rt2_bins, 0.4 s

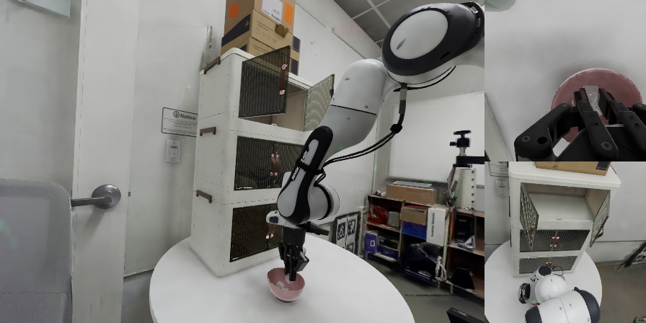R 562 50 63, 2 0 -100, -98 18 -2, 21. Camera 148 564 442, 82 -57 -2, -57 -82 7

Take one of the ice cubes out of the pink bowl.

0 133 130 136 128 128 128 255
